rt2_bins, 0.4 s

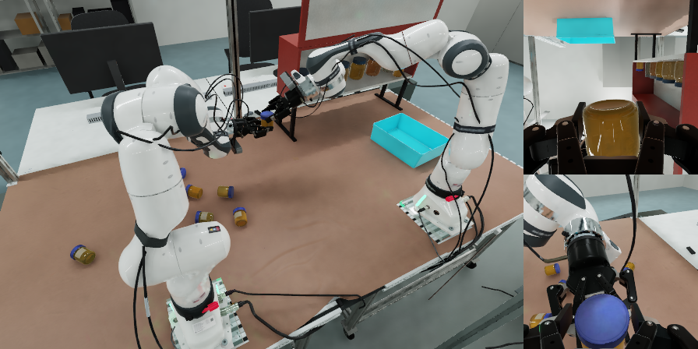R 496 52 339, 15 85 -50, 97 -22 -8, 71. L 493 40 296, 2 -98 -19, 100 2 0, 53. Camera -399 491 950, 66 -31 -69, -42 -91 1

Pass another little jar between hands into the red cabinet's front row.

0 128 126 128 127 129 128 210 129 129 127 129 128 128 219
